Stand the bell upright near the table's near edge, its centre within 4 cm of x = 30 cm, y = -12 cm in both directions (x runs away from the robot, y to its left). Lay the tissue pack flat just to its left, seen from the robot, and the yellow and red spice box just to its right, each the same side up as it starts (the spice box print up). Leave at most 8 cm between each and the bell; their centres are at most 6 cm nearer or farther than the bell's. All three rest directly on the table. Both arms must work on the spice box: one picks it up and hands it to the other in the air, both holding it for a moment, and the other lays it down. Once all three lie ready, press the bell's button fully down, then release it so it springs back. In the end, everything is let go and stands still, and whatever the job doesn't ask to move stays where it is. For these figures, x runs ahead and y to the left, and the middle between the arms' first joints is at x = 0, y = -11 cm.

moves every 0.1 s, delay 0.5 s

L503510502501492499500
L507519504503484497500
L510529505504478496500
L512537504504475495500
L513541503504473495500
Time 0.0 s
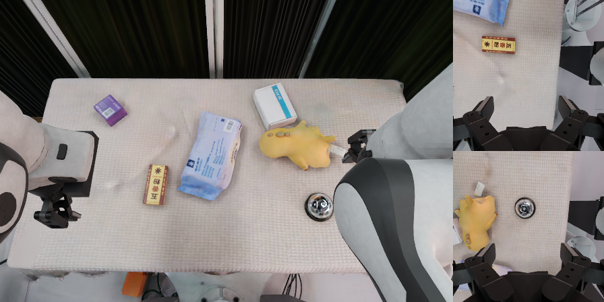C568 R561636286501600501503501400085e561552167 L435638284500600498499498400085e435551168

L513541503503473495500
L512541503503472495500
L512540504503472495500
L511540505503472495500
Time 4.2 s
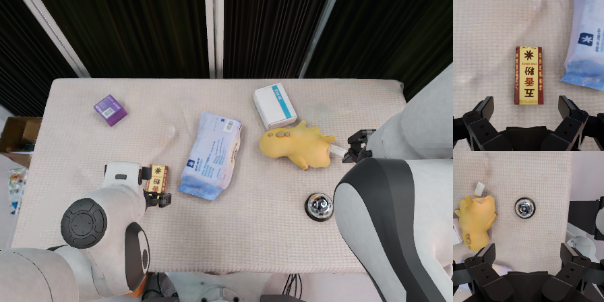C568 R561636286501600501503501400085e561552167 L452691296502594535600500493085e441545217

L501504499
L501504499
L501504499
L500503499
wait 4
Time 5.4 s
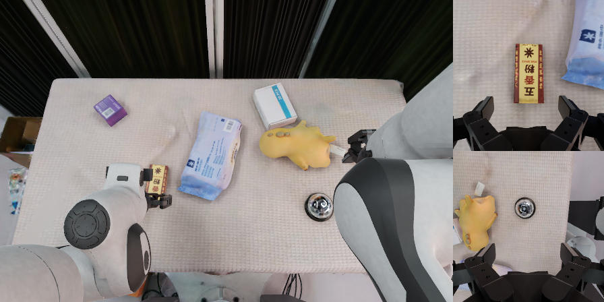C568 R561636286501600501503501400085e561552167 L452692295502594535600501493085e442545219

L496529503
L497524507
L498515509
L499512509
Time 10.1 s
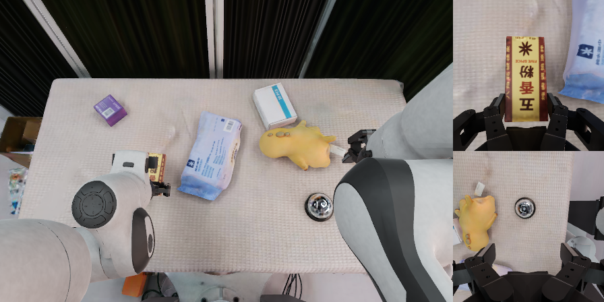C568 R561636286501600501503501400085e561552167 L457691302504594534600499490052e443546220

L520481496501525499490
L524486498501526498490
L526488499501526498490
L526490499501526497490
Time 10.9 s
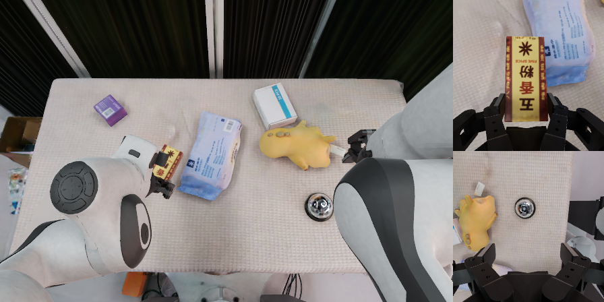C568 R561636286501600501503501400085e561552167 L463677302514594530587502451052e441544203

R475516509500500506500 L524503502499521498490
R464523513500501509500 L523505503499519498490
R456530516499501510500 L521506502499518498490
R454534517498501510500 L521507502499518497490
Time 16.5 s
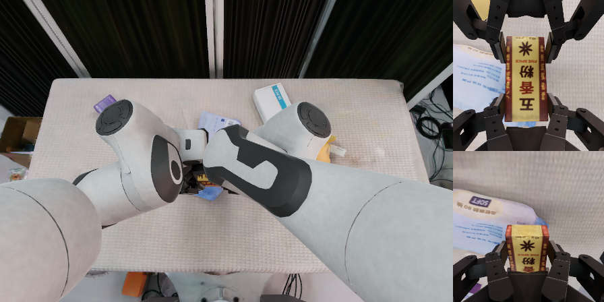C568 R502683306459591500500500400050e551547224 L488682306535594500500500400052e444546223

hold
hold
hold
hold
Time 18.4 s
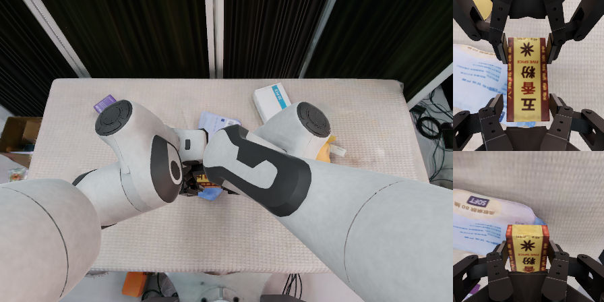C568 R502684305459591498501498400050e551547225 L488682306535594501500501400073e444546222

R499494503 L499506497
R499494503 L499506497
R499494503 L499506498
R499494503 L498506498
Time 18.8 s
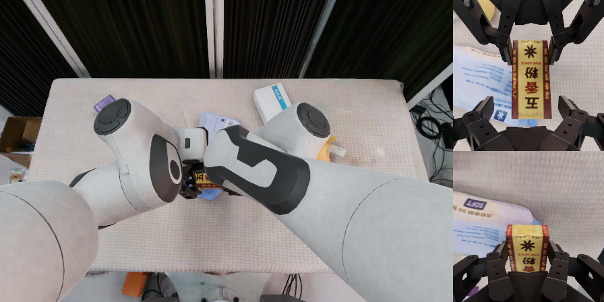C568 R503684305459591498500498400050e551547225 L488681306535594501500501400085e443546221

R499495503 L495491502
R499495502 L491477506
R500496501 L489471507
R500497500 L490474511499508502500
R501497500 L492482515500515503500
R512501494 L496493521501522504500
R522506489 L498502525502525505500
R535502482 L500509527502524505500
R543496476 L500516529501522506500
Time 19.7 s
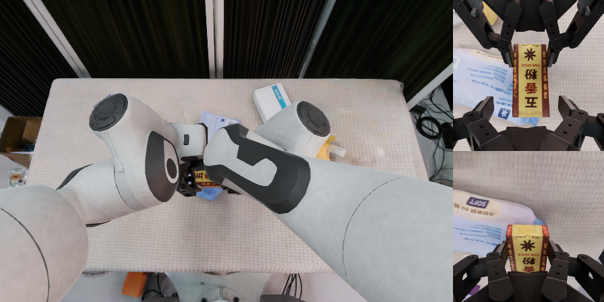C568 R502683306459591498500498400050e551547225 L487675307535594502499503400085e442545218

R545487472 L500519529500520506500
R533484475 L499519524499515505500
R533485472 L500518524499515505500
R535490470502498501490 L500517524499516505500
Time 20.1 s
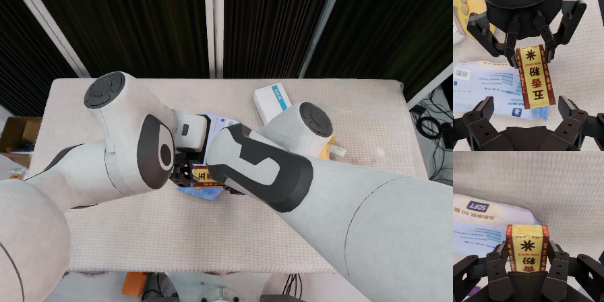C568 R506685305460592498500498400050e552547224 L488669311534594500478508403085e441545218

R541495468 L501516526500518505500
R532497473 L500515522499514505500
R531505474 L501516523499515505500
R529512475501497500490 L501517524499517505500
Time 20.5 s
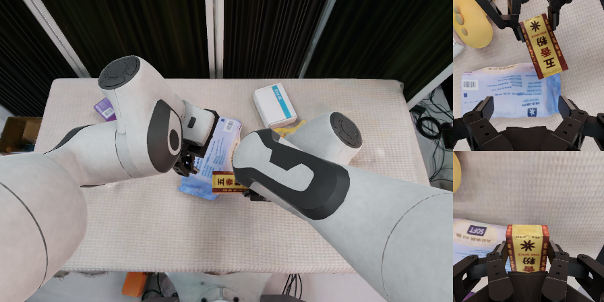C568 R518684300460591499498498400050e556545219 L490671317531595498463510408085e444546224

R530517475500497500490 L502517525500518505500
R531525476 L503518527500519505500
R530531478 L503519528500519505500
R529537481 L503519528500519505500
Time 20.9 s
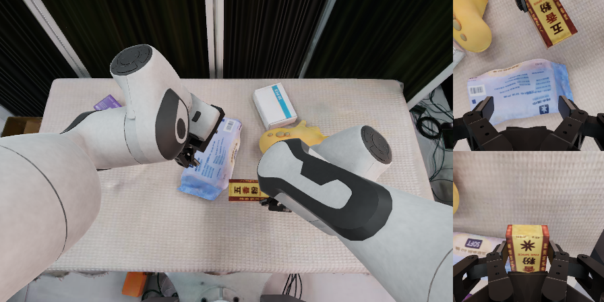C568 R528684295459591500497499400050e559544213 L491672321528596496450511414085e445548229

R522532487 L500518523499514505500
R517538491 L501519526500517505500
R512543494 L502519530501521506500
R509543497 L503520535502525506495
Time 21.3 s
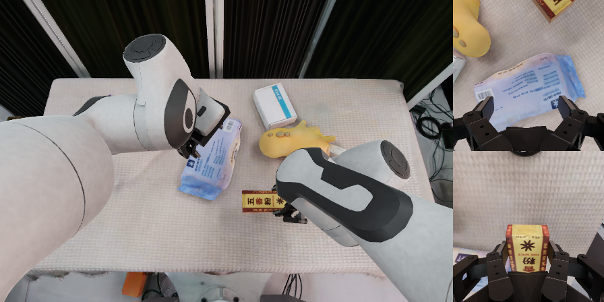C568 R536689288459591499499499400050e561544214 L494674326525597494436512424085e447550234

R506541500 L505521538502527506495
R503531503500498497490 L505523540502527506495
R501521504500498497490 L505524540502528506500
R500513504 L505524540502528507500
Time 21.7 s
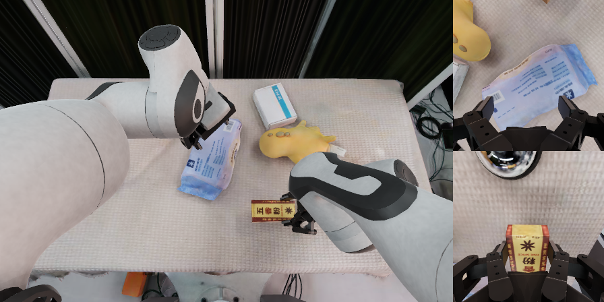C568 R542697284457590500499500400050e560545220 L496675331522597494424513436085e450553239

R500508504 L505523540502528507500
R500506503 L505523541502527506500
R500506502 L504523541502527506500
R500506501 L503523541502527506500
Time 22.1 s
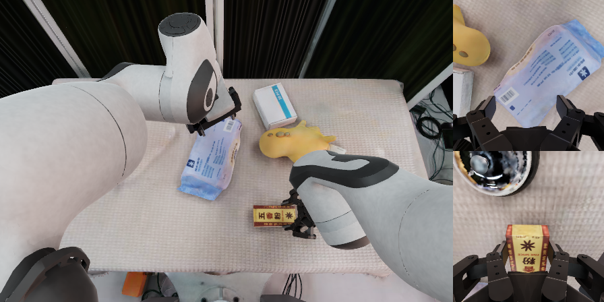C568 R543705283458591499499499400050e557548229 L499677340517598494410513459079e452558246

R500506500 L503523541502527507500
R500506500 L500521532501519506500
R500506500 L500521530500517505500
R500506500 L498520528500517505500
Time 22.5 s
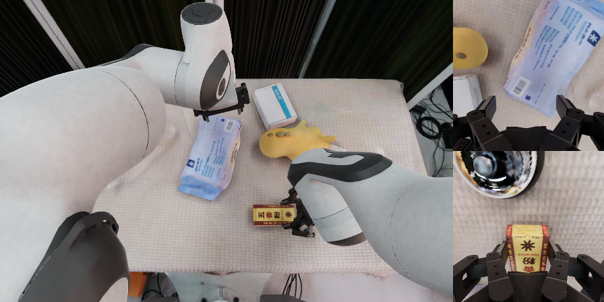C568 R543706284458591499500499400050e557548231 L503680348511599495402510486079e455563253

R500506500 L497519527501517505500
R500506500 L495518523500512505500
R500506499 L495518520500510504500
R500505500 L494517519500509504500
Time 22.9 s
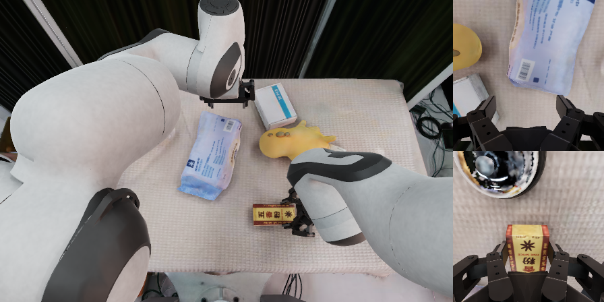C568 R543706284458591499500499400050e557548231 L506682356507600497401507508079e457569258

R500503500 L494517519500510504500
L494517519500510504500
L494517518499509504500
L493518518499509504500
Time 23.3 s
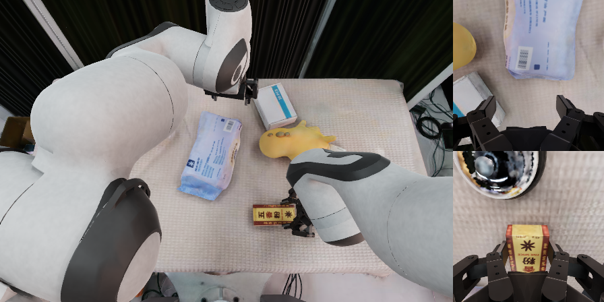C568 R543706284459591500500500400050e556549232 L508683361505600499403505522079e459573261

L492517516499507504500
L491517514499505504500
L490516511499503504500
L490515510499502504500
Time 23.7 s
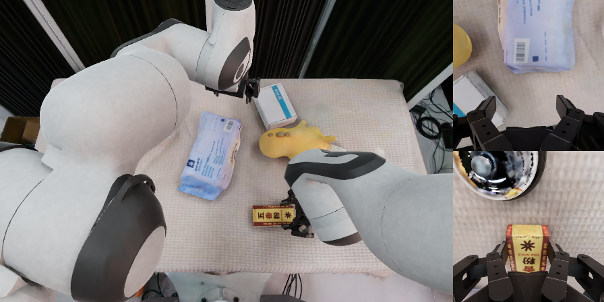C568 R543707284459591499500499400050e556549233 L509684363504600500405504530079e459575263

L490514509498501503500
L490514509498501503500
L490515508498501503500
L490515508498501503500
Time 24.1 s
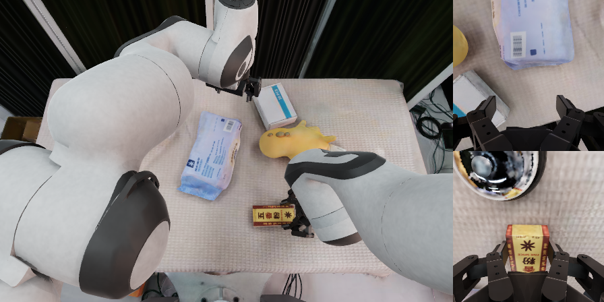C568 R543707284459591499500500400050e556549233 L510684365503600501406503535079e460577264

L490515508498501503500
L490515508498501503500
L490515508498501503500
L490515508498501503500
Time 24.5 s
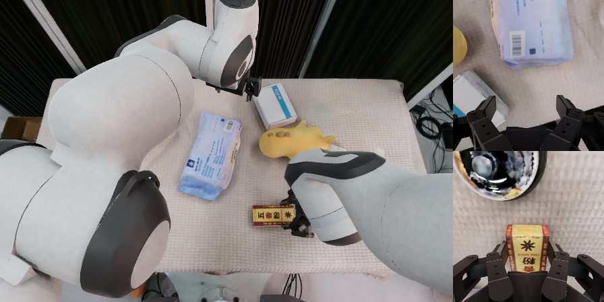C568 R543707284460591499500500400050e556549233 L510684365503600501406502535079e460577265

L490515508499501503500
L492514508
L495510507
L498505505
L499502504
L499501504
L498502503
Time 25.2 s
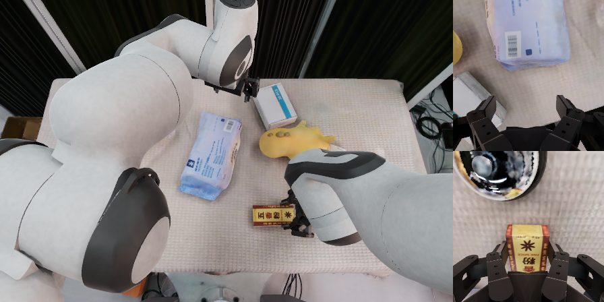C568 R543707284460591499500500400050e556549233 L508686366501600500407501536079e460578266

L498503502
L498503502
L498503502
L498503502
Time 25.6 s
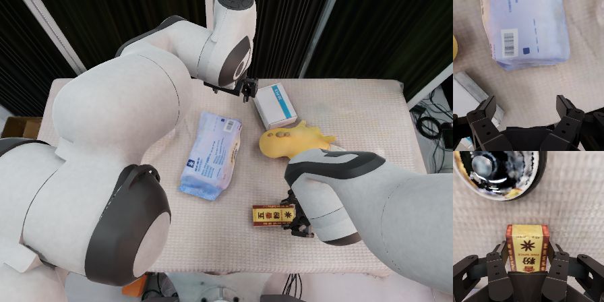C568 R543707284460591499500500400050e556549233 L508687367501600500407501536079e459580267

L498503502
L498502502
L499502501
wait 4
R500500500500500500535
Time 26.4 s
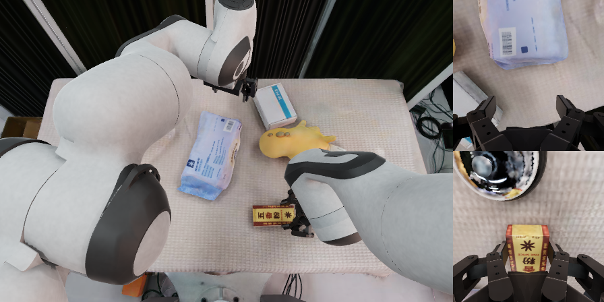C568 R543707284460591499500500400050e556549233 L508688367500600500407500536079e459580267

R500500500500500500535
R500500500500500500535
R500500500500500500527
R500499500500500500515
hold
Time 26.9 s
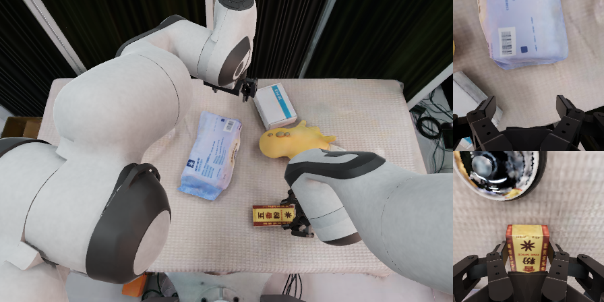C568 R543707284460591499500500400050e556549233 L508688367500600500407500537079e459580267

hold
hold
hold
hold
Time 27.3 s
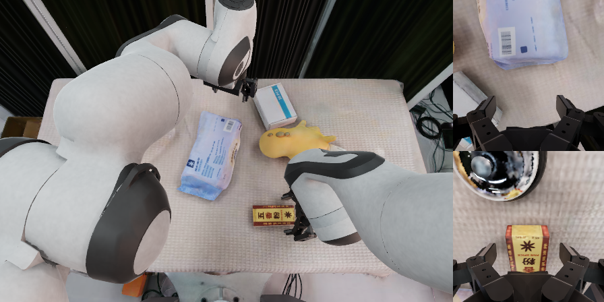C568 R543707284460591499500499400085e556549233 L508688367500600500407500537079e459580267

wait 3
R505488502500500499500 L501515499
R510476503500500497500 L503530499500501500500
R515466504500501496500 L504542498500502500500
R523461506501502491500 L504549499
R531460504502502486500 L504551499
R538464501503502482500 L501538496
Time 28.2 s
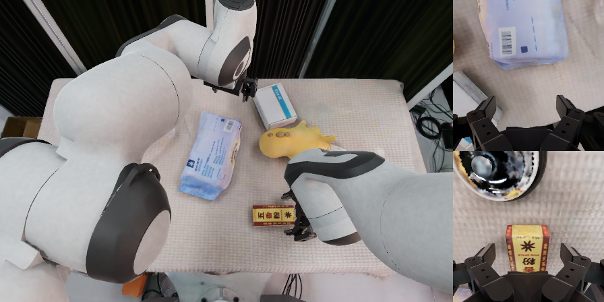C568 R543707284460592499501499400085e556549232 L508688367500600500407500536079e460581268

R542468499503502481500 L498523493
R534475495502502486500 L498509493
R536478496502503485500 L495500488
R539479497501502483500 L493496482
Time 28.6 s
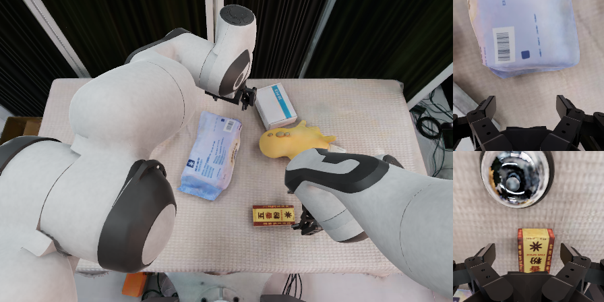C568 R550701289470595497502498400085e559547227 L508701365499600498407500537079e460585270

R533482496501502486500 L492495481
R521486494501502491500 L488494471501502500500
R511489492500502496500 L484492463501504500500
R506492490 L478492454501505499500
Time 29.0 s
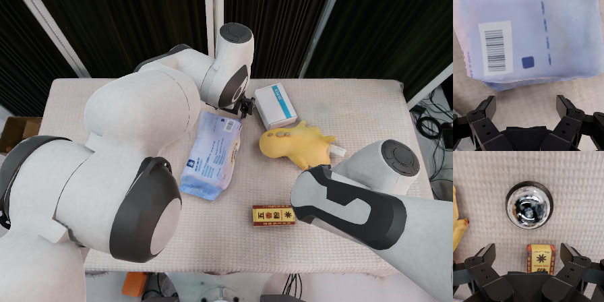C568 R561694291488599499502499400085e562545218 L508708365500600498407500538079e461589272

R504493489 L474491447501506499500
R504493489 L475491454501505500500
R504493489 L470492450501504500500
R504493489 L467492449501504500500
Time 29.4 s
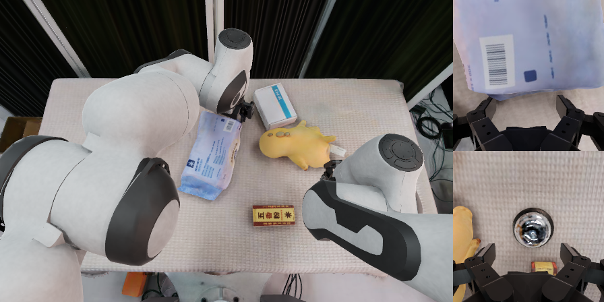C568 R568691293498600500501500400085e563544215 L507709360499600498408500539079e460586270

R505493489 L470493453501504500500
R504493490 L465493451
R503494492 L462493450500502500500
R502496493 L465493455
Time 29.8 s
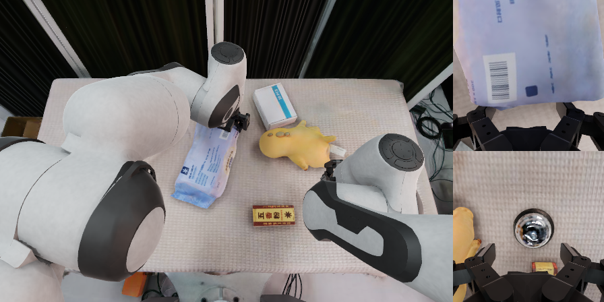C568 R568691293498600500501500400085e563544214 L503709351500600499409500541079e457578266

R501497494 L462492454501499500500
R501498494 L460492453501498500500
R501498494 L463492458
R501498495 L460492457501496500500
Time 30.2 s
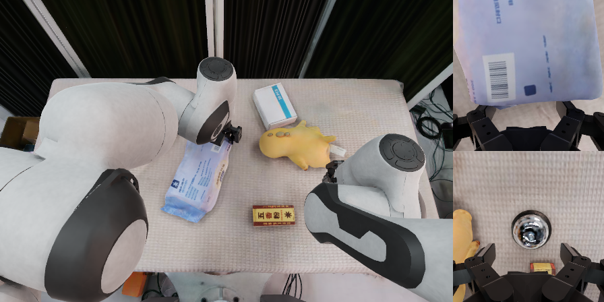C568 R569690292499600500500500400085e563544213 L496709341500600499409501542079e454572262

R502498495 L461492459501494500500
R502498495 L462492461501494500500
R502498495 L470492467501495500500
R502498495 L473492470501494500500
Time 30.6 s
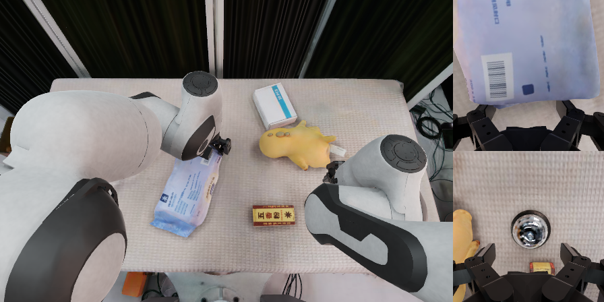C568 R569690292499600500500500400085e563544212 L488709332500600499409501541079e451566258

R502498495 L476492473501494500500
R501498495 L477493474501494500500
R500498497 L478493475501494500500
R500499498 L479494477502494500500
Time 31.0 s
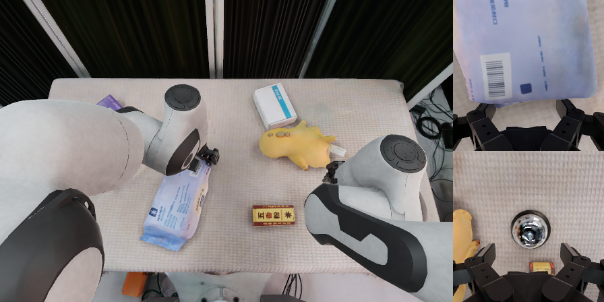C568 R569690292499600500500500400085e563544212 L480709325500600498407501537079e448562254

L480494478502494499500
L481494478501495499500
L481494478501495500500
L481494478501495500500
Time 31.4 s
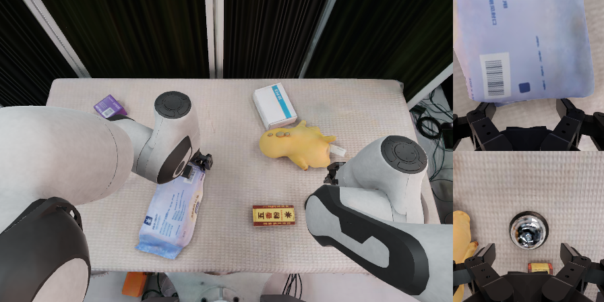C568 R569690290500600499500499400085e563544211 L476708321500600498406500534079e446560252

L484494481501496499500
L486495482501497499500
L488495484501497499500
L489495485
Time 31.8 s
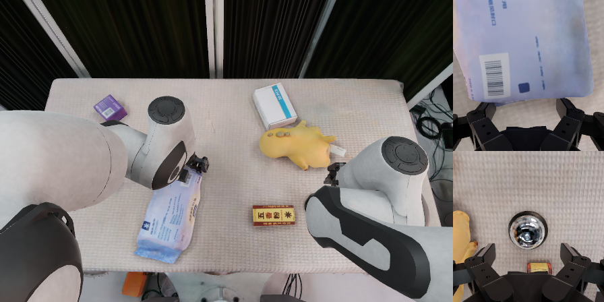C568 R569690290500600499500499400085e563544211 L474708319500600499405500531079e445559250

L489495485
L489495485
L490495485
L490495485
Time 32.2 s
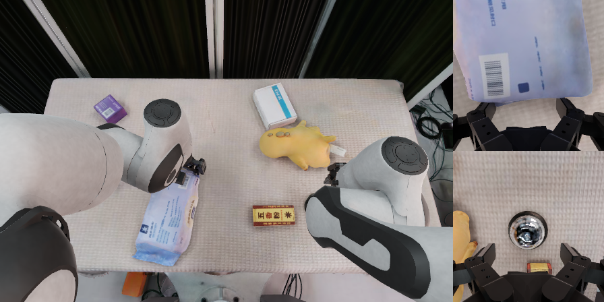C568 R569690290500600499500499400085e563544211 L472708318500600499404500529079e445558249

L490495485
L490495485
L490495485
L490495486
L492496487
L495498490
L498500493
L499502495
L500503496
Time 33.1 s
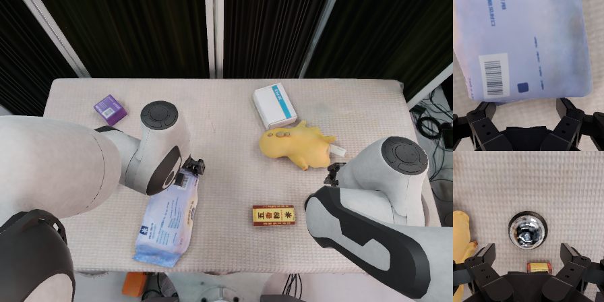C568 R569690290500600499500499400085e563544211 L471707317501600500404500527079e445558248

L500503497
L500503497
L500503497
L500502497
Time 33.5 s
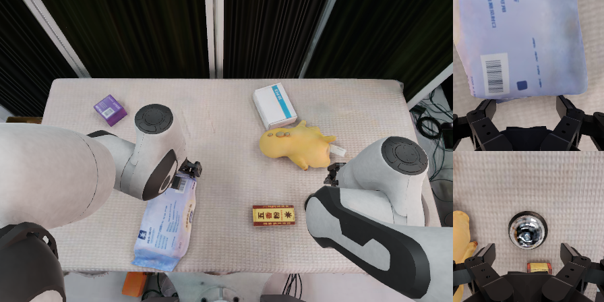C568 R569690290500600499500499400085e563544211 L470706315500600501403500526079e444556246

L500502498
L500502498
L500502498
L500502498
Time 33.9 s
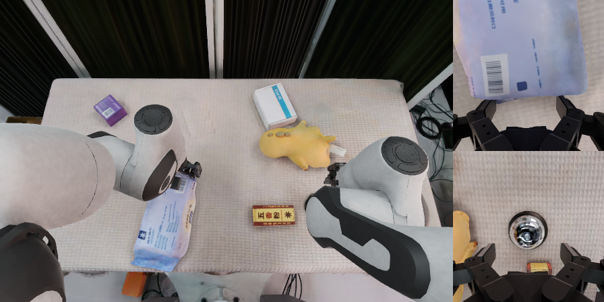C568 R569690290500600499500499400085e563544211 L470706315501600500404501527079e444556246

L500502498
L500502498
L500502499
L501502499
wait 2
R500512500 L500487504
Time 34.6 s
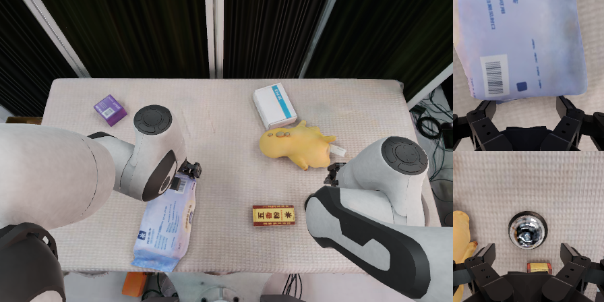C568 R569690290500600499500499400085e563544211 L470706315501600500404501527079e444556246

R500525500 L499472508
R500534501 L498462511
R500541503 L493455512499494501500
R500546504 L488454512500488501500
R500547506 L482458511500482500500
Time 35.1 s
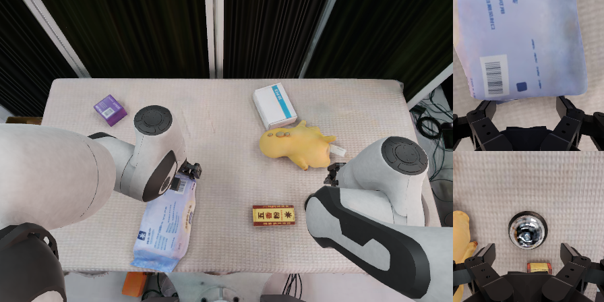C568 R569690290500600499500499400085e563544212 L470707315501600500404501527079e444555245

R499547506 L478463509500477500500
R500536508 L473467506500475500500
R501526509 L470469504500474501500
R502517511 L478477502500481501500
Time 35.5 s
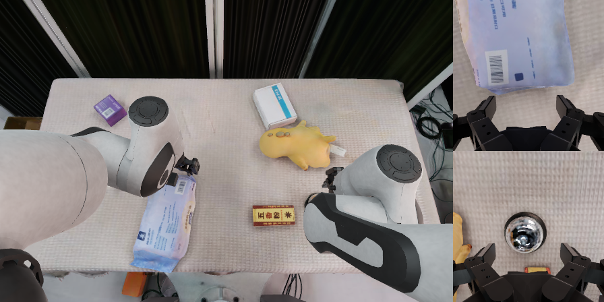C568 R569696289500600500500500400085e563545218 L468697316500600500403500524079e443552239

R503511512 L480478501500483501500
R503509511 L482479500499483500500
R502509510 L482480501499483500500
R502509509 L485483502500487500500
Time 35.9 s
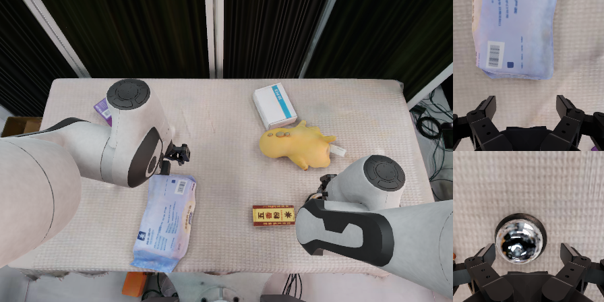C568 R569705287500600499499499400085e563547228 L461688318501600500400501502079e441549232

R502509509 L487485502500489501506
R502509509 L489486501500490501506
R502509509 L489487501500490501505
R502509509 L489487501500490501500
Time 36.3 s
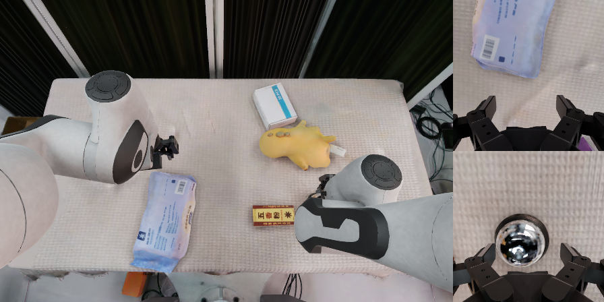C568 R569706288500600499499499400085e563548230 L455683318501600500401501487079e440547228

R502509508 L489487501500491501500
R501509505 L489487501500491501500
R500507503 L489487502500491501500
R499504501 L491488502499493501500
